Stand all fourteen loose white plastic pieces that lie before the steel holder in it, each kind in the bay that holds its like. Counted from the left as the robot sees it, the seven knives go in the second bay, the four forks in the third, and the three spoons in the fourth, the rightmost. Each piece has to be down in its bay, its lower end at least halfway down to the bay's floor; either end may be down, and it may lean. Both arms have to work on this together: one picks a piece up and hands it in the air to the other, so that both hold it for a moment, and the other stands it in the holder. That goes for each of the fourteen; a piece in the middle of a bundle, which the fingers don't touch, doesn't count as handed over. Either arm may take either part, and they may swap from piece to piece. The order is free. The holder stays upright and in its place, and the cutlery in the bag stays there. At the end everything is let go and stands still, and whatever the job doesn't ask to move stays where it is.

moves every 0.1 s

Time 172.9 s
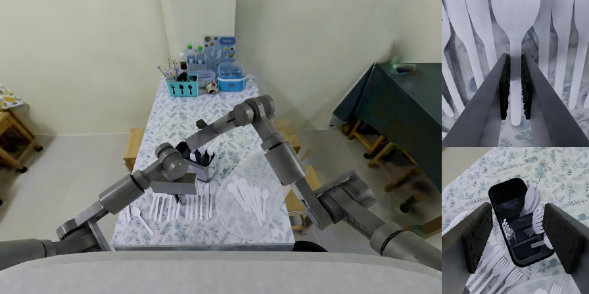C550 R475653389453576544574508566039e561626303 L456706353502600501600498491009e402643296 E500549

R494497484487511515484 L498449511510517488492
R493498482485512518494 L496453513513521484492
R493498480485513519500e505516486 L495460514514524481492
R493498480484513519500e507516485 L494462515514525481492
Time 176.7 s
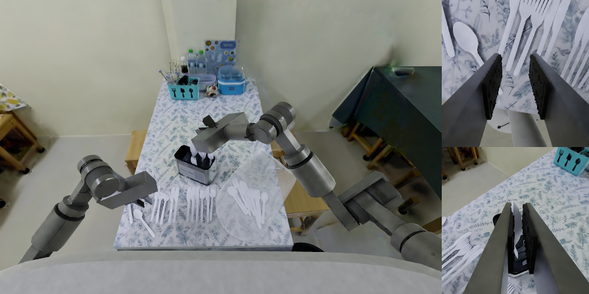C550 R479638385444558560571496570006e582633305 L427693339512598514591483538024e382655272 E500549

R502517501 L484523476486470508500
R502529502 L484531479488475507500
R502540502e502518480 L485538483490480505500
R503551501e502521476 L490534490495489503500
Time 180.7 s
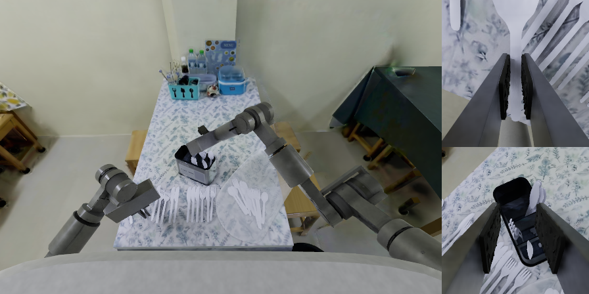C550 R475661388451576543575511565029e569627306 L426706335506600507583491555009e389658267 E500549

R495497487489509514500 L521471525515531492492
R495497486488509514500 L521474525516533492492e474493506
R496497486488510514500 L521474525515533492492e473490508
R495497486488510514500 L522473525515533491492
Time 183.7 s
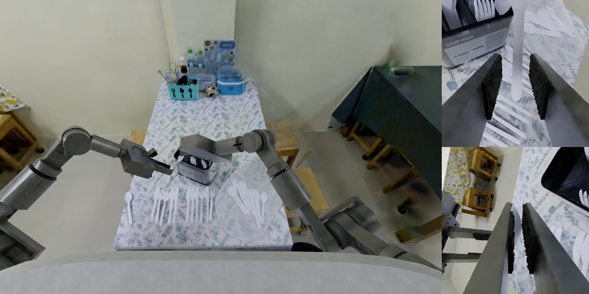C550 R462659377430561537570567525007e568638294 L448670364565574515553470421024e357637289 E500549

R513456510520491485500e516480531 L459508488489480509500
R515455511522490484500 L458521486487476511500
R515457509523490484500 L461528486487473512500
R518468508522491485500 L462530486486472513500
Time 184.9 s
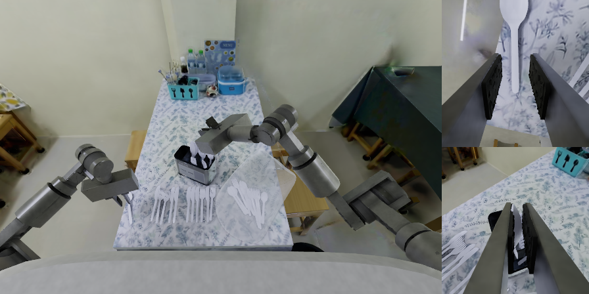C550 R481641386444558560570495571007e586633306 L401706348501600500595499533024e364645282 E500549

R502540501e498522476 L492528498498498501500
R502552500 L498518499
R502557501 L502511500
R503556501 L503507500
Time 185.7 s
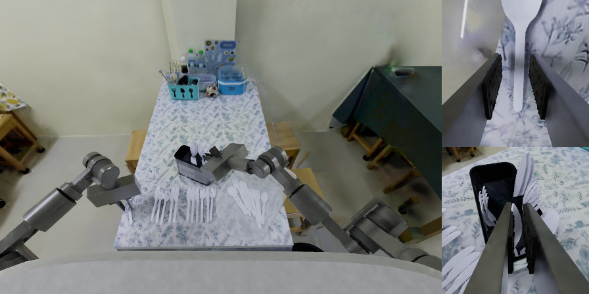C550 R482678388444557560571495571011e588645291 L400717347500600499594500535024e365646280 E500549

R501502500500500500506 L502501500
R500489500
R499479500499500500500
R490467503491501494540
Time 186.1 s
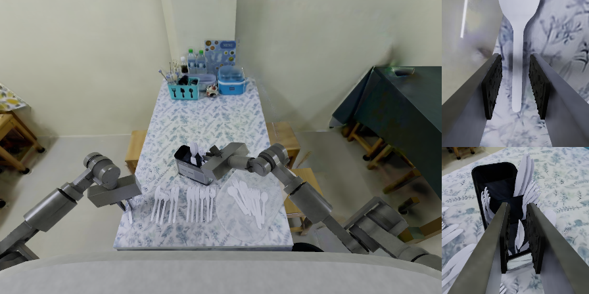C550 R484676387447562557571496570023e586643294 L400717348500600499594500535024e366647280 E500549

R480457505484501489540
R478462505487500491540
R483476504490500494527
R491489500495500497511e479482508
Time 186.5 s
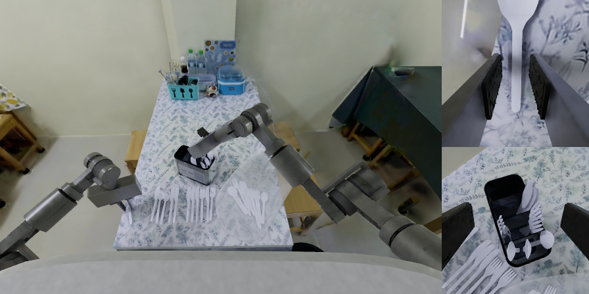C550 R476662389455576546571500571078e571626308 L400717347500600499594500535024e366647280 E500549

R497495500e492497499
hold
hold
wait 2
L502501500500501500500
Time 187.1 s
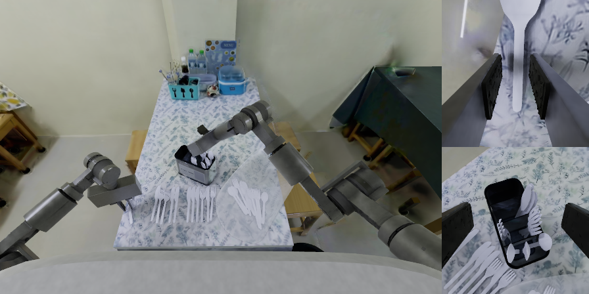C550 R476661390455576546571500570079e570626308 L400717347500600499594500535024e366647280 E500549

L503502501501502500500
L502505501
L500508500
L499506500
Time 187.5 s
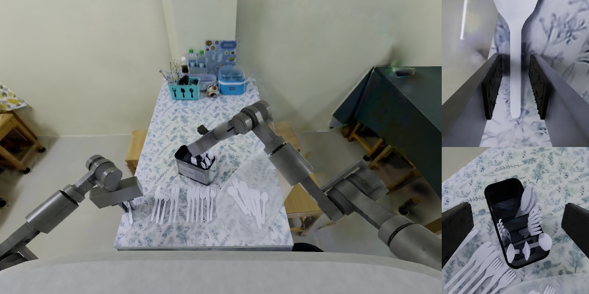C550 R476661390455576546571500570079e570626308 L401720348500600500594500534024e366647279 E500549

L500503500
L501501500500500500476
L500500500500500500476
L500500500500500500492
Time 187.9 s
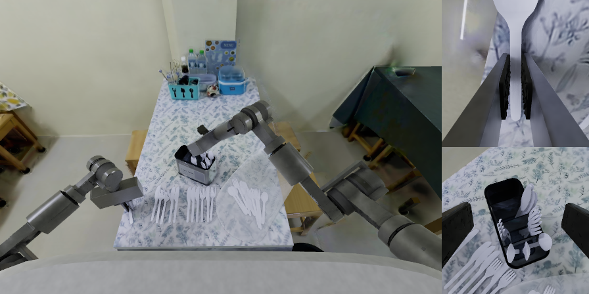C550 R476661390455576546571500570079e570626308 L401720348500600500594500534009e366647279 E500549

L500500500500500500492
L500499500500500500492
hold
R499499498498501502460 L501486501
R499498497496502504460 L502472501500502500492
R497497492493506508468 L517461507506512495492
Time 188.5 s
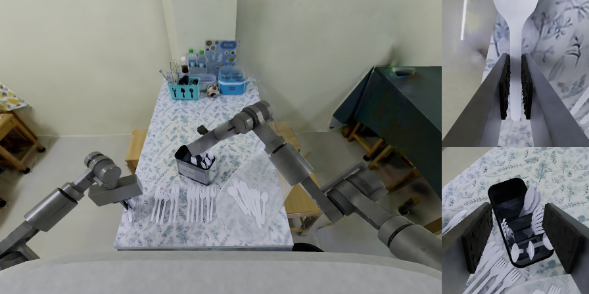C550 R475661388453576544573506568039e570627307 L403713348502600501596498529009e365646280 E500549

R496497488490509512484 L531455512511520491492
R496497486488510514494 L539460514513525489492
R495497486487511515500 L543467516514528488492
R495496485486511516500 L544469515514528487492
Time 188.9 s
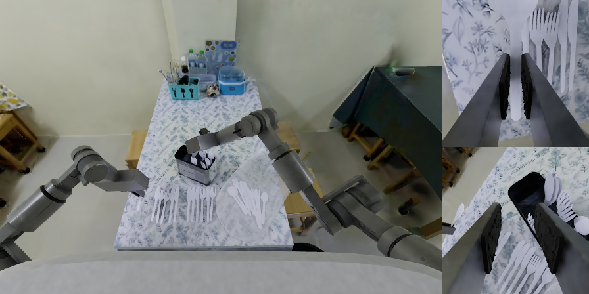C550 R472659382443573538578534552028e570632301 L421697354523596516597479487009e361644281 E500549

R495496485486511516500 L543469515515529486492
R495497485486511516500 L543469515515529486492
R495497485486511516500 L543469515514528487492
R495497486488510515500 L543468515514528487492
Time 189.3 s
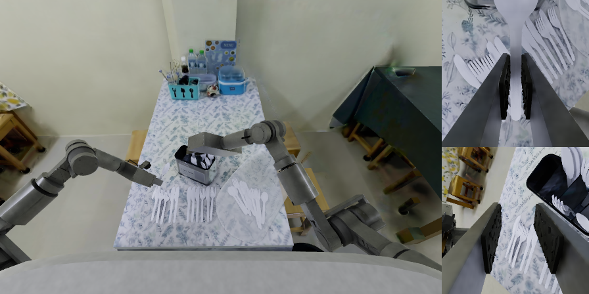C550 R471658376433566534575559531028e569638294 L438686360548585520577469445009e357640283 E500549

R496496487489509513500 L543468515514527487492
R497497490492506509500e506508491 L533475512510519490492
R498499495496504506500e509505497 L523482508507513494492
R491506502498502503500 L511490504503507497492
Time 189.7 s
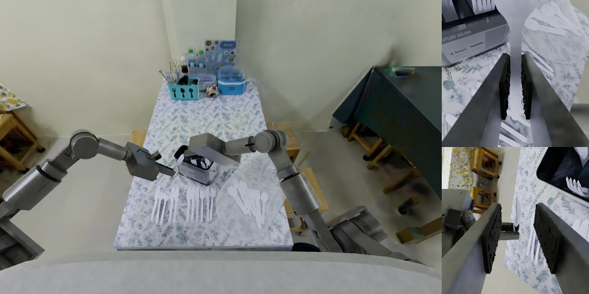C550 R469658373427559534567573515028e570642289 L453675365566574514550471419009e358636291 E500549

R484513507 L502496501
R482515509
R480514508
R490507505500500500472e500494508
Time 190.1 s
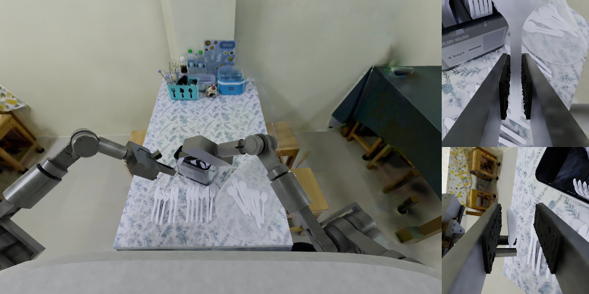C550 R463664376427560534567573514028e566640290 L453675365566574514549470418009e358636291 E500549

R497499501501500500472e505497506
R499497500501500500492
R500499500500500500495
R500499500500500500495
R500500500500500500495
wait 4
R500499500500500500507 L501499500500499500516
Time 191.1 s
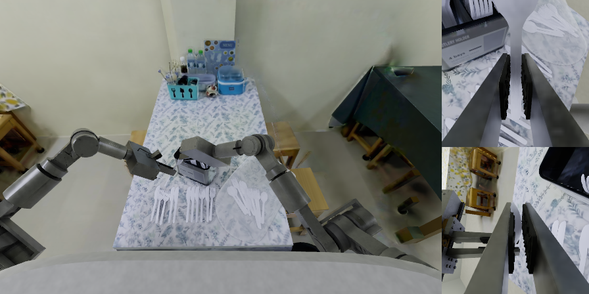C550 R461665375427560534567573515006e567640291 L453675365566573514549471418009e358636291 E500549

L500500500500499500516
R503490504504498497500 L492492498501501500506
R506482507508496494500e510491517 L485482497
R510467511515493489500e514485525 L478497493495490507500
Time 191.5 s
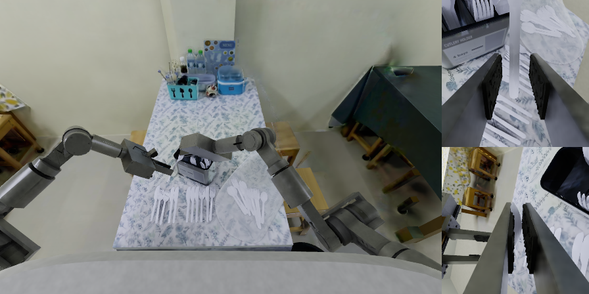C550 R463659378430561536571567524007e570637296 L449671364565575515553470421024e356635291 E500549

R515456514521491485500 L475513489489480513500
R515455513523490484500 L479525488488477516495
R515459511523490484500 L484534489487476517495
R518469512522490485500 L486536488486475517493
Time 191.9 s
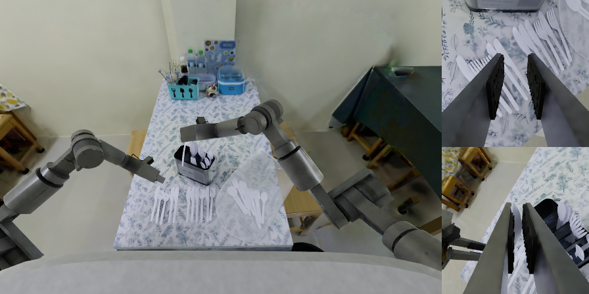C550 R469640383438562547576535554006e575630306 L439683359538591517584474452018e361637291 E500549

R521479513521491485500 L487534488486475518493
R525492514520492486500e516502502 L487534488486475518500
R527500515518492488500e517509496 L487534489487475517500
R521505511512495491500 L488539490489480514500
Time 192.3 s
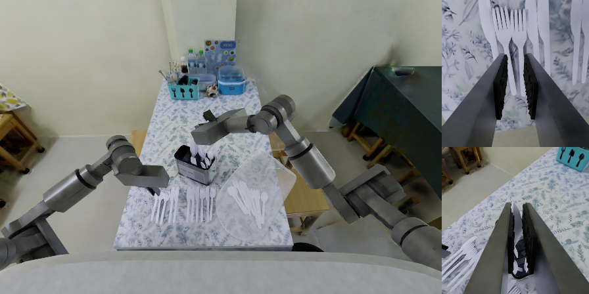C550 R480638389443559557572502569006e582629308 L433699354508600505599493492014e376641295 E500549

R515504508509497494500 L488544492491484511500
R507510503505498497500 L492536496495491505500
R503517501e496513486 L496527499
R501530501e494519480 L498518499
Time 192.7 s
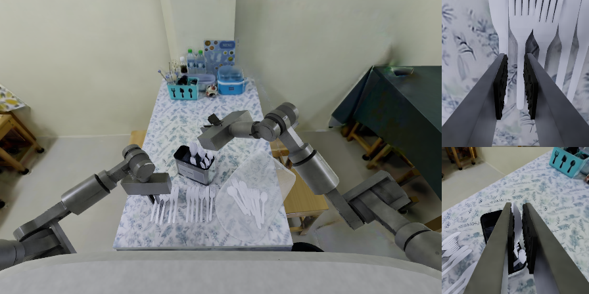C550 R483643391444557560571494571006e585633305 L430713352500600499600500503014e381643294 E500549

R501541501 L502511499
R502551500 L503507500
R503557501 L503505500
R503557501 L503503500
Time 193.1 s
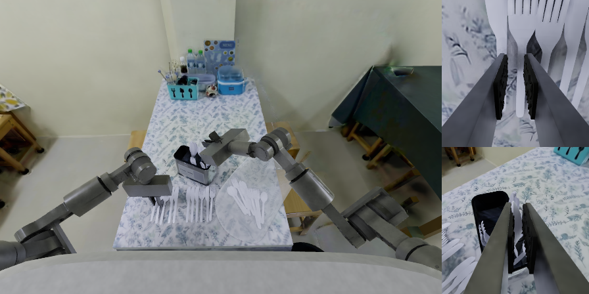C550 R483665391444557560570495571006e586641297 L430716352500600499600500503014e382643293 E500549

R502552501 L503503500
R501535500 L502502500
R501520500e496505492 L502501500
R500508501500500500514e496503495
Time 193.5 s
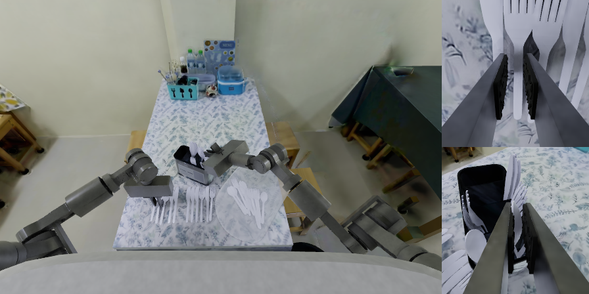C550 R484678392444557560571495571011e586644293 L431717352500600499600500503014e382644293 E500549

R500501500499501500506
R498486500
R496472500
R472464505494500497540
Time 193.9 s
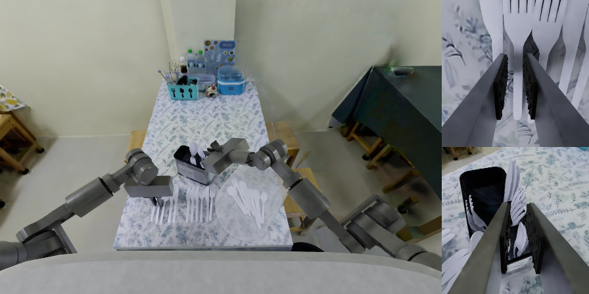C550 R484675391445559559571495570013e586644293 L431717352500600499600500503014e382644293 E500549

R449460510489500495540
R451465508492499496540
R464476505494499497527
R482489502497500498510
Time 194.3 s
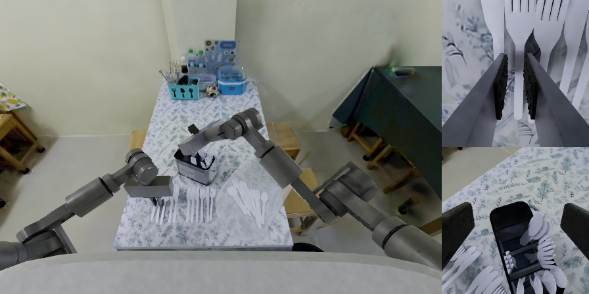C550 R464662395449570551570500571078e565625306 L431717352500600499600500503014e382644293 E500549

R494495500
hold
hold
hold
L503500500500501501500
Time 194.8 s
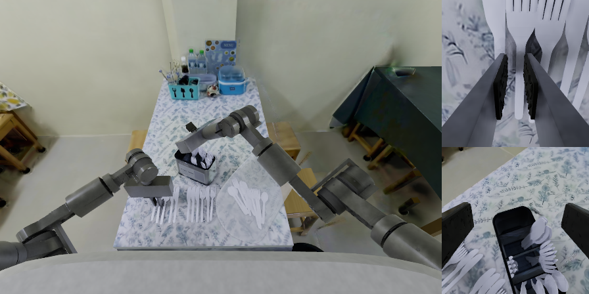C550 R463660395449569551570500571079e563623307 L431717352500600499600500503014e382644293 E500549

L506501500
L503500501
L500500500
L500504500
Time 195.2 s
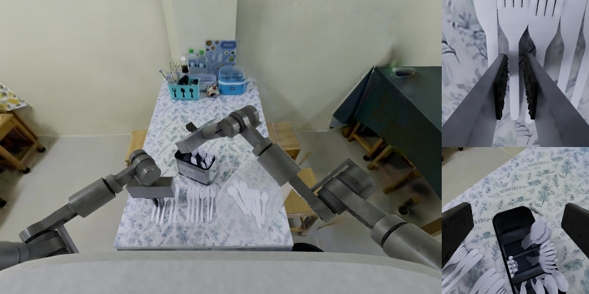C550 R463660395449569551570500571079e563623307 L432718352499600499600501502014e384644293 E500549

L500507501
L500506500
L500503500
L500501500500500500486
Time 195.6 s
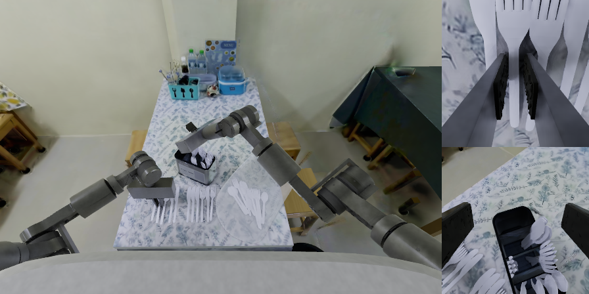C550 R463660395449569551570500571079e563623307 L432720352499600499600501503011e384644293 E500549

L500500500500500500486
L500500500500500500492
L500500500500500500492
L499499500500500500492
hold
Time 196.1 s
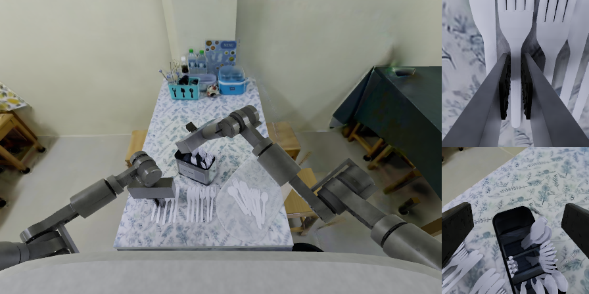C550 R463660395449569551571500571079e563624307 L432720352499600499600501503009e384644293 E500549

R501499496497502503460 L501487500501501499492
R502498492495503505460 L501474500
R503498486490506509469 L507460505505510494492
R504498480485510514484 L515449511510519488492
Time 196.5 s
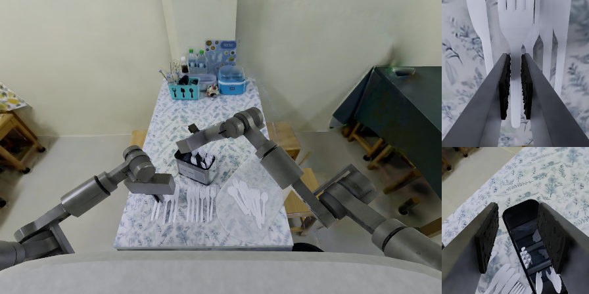C550 R464660392446570548574512566033e564626305 L435711353504600503600496494009e381643293 E500549

R505498477483511516495 L517453514513523484492
R505498475482511517500 L518460514515525482492
R505498475481512517500 L519462513515526482492
R505499476481512517500 L520462513515527482492
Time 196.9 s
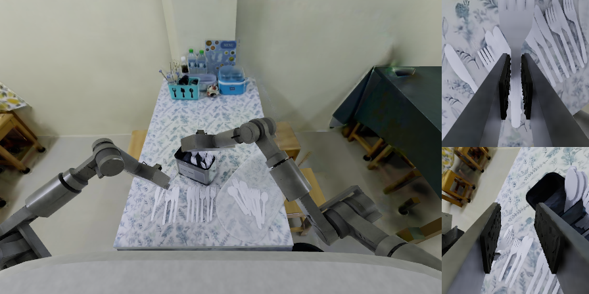C550 R466659381437567539577547544029e567635297 L444692359534593516585476454009e366640291 E500549

R504498476483511516500 L520461514515526481492
R505499477484510515500 L519462513514525481492
R503499484488507511500e510512488 L514470510510518487492
R502500490493505507500e511507495 L509479507506511491492
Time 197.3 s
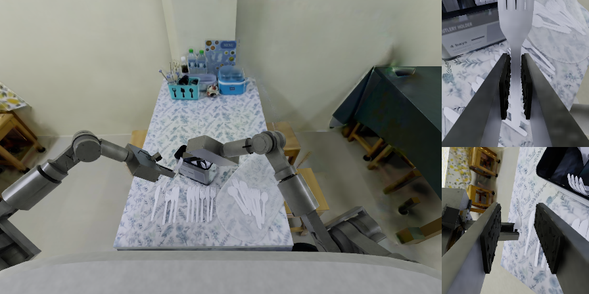C550 R468659371428560534568572517029e569642289 L453676364564575515553471420009e357635291 E500549

R494507500497502503500 L505489503503506495492
R484513506 L501497501
R481514508
R480513508
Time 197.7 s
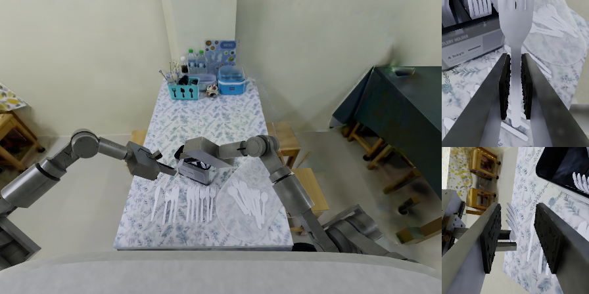C550 R463665375427560534567573514029e568641289 L454675365567573514549470418009e356634292 E500549

R489507505500500500471e499494507
R497500500500500500471e504497505
R498497499501500500491
hold
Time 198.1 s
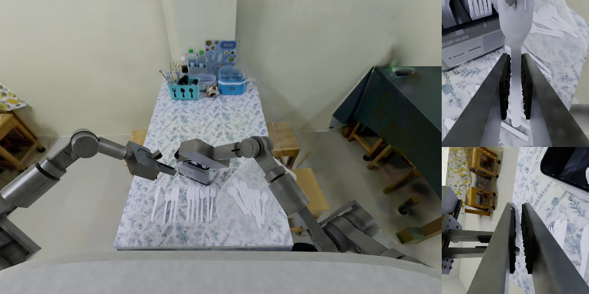C550 R460666374428560534567573515005e567640290 L454674365567573514549471418009e356634292 E500549

hold
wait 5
R500500500500500500507 L499499500500499500516
L499499500500499500516
R501490504504498497500 L493491498500500500505
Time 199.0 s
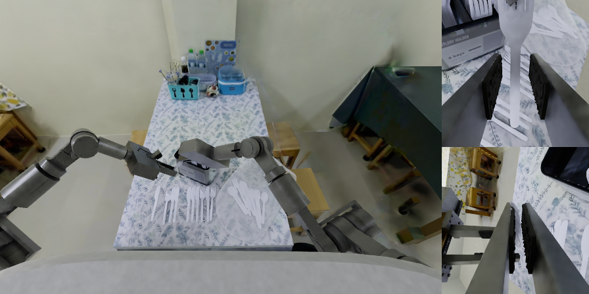C550 R460665375428560534567572516006e567639291 L453674365567573514550470418024e356634292 E500549

R503481507508496494500e507489518 L485484497
R504466511515493489500e508482527 L481497491495491507500
R505454514521491485500 L479512485490482513500
R504452514523490484500 L485525483488478516495
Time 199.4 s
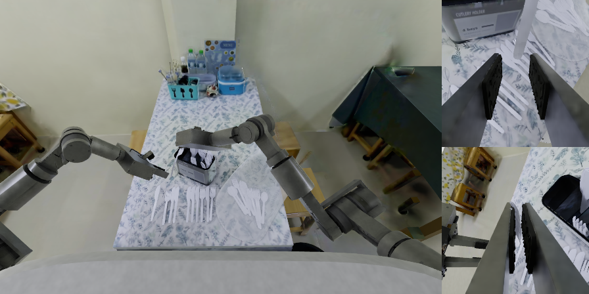C550 R462649380434562542575553539006e570632301 L445675361553583518569470434022e355634291 E500549

R504456511523490483500 L490534483487476518495
R506467511522491484500 L493535483487476518500
R509476513522491485500 L493534484487475518500
R512489514521491485500 L494534483486475517500
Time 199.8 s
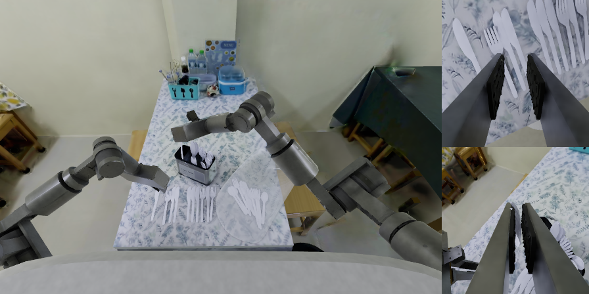C550 R464636385442561554576516563005e572625309 L441691353522597512594483472019e369639294 E500549

R515500515519491486500e509503500 L495534483486476517500
R512503512514494490500e504508494 L494539486489481514500
R509505507508497494500 L493544488492485511500
R505510504504498497500 L493537494496491506500
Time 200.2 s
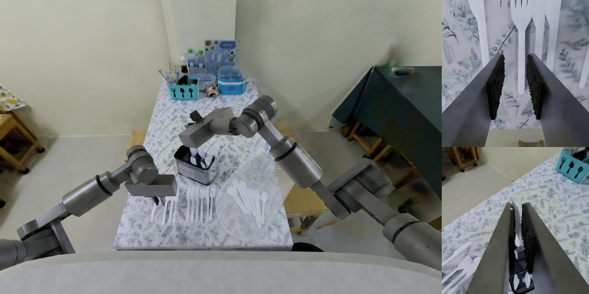C550 R469637389445558560571494571005e575627309 L437708347500600500600500500019e382643294 E500549

R502517502 L497527498
R502531502e498518483 L499517500
R503541503e498522478 L501510499
R503552501 L503506500
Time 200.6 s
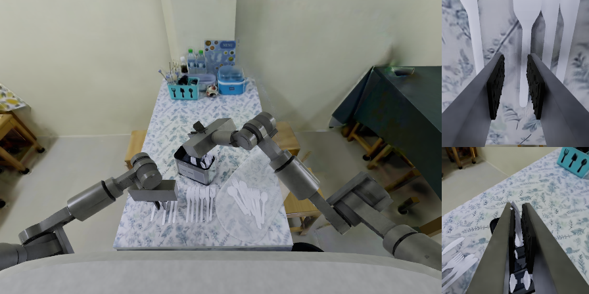C550 R470651390445557561570493571005e576633303 L437715347500600500600500501019e383645292 E500549

R503558502 L502505500e507503496
R504557502 L502503500e507503496
R504553502 L503502500
R502536501 L503502500
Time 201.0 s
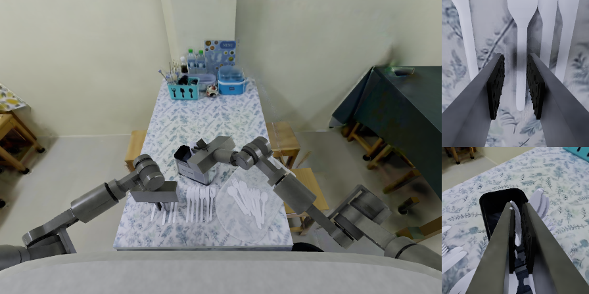C550 R471672392445557561570493571005e577639297 L438717347499600500600501500019e385646291 E500549

R501520500 L502501500
R501510499500500500514
R501502500500500500506
R500491501
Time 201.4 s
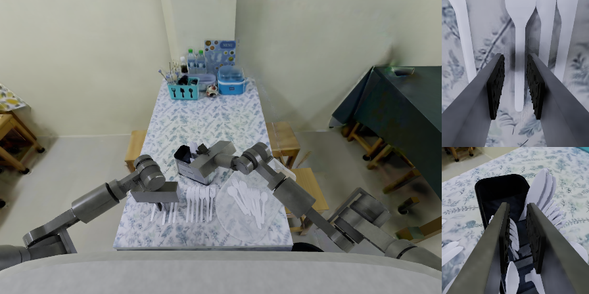C550 R472679391445558560570493571013e577639296 L438717347499600500600501500019e386646291 E500549

R499481500
R490468505494500497540
R482458510488501495540
R482465509490501497540
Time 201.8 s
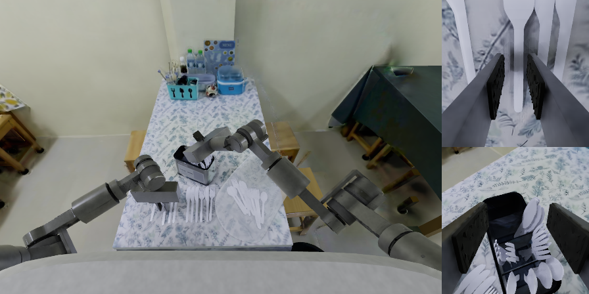C550 R467664394448566555571497571060e571630304 L438717347499600500600501501019e386646291 E500549

R484477507492500498528
R491491502495499498512
R498497500
hold
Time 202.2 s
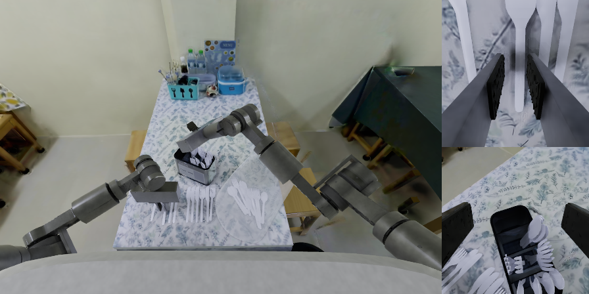C550 R464660396449570551571501571079e565622309 L438717347499600500600501501019e386646291 E500549

hold
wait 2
L501501500499499500500
L503502500
L502504500
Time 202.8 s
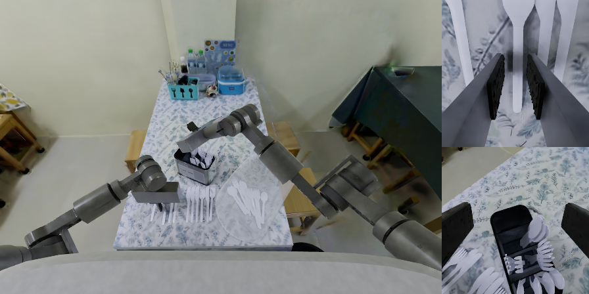C550 R464660396449570550571500571079e565622309 L439718346499600499600501501019e386646291 E500549

L501507500
L500506500
L500504500
L500502500500499500480
